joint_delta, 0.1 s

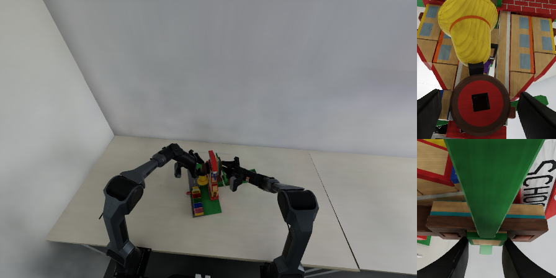R joints 8 115 -55 -66 -62 -48, 417 -61 180, 48 86 -19, 25 7 97, 30. L joints -18 111 -82 -46 51 -106, 388 46 181, 14 -69 -71, 96 26 -6, 71. Camera -93 -7 906, 69 4 -72, 10 -99 3

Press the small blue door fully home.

R500500500500500500489 L501498501500502503501
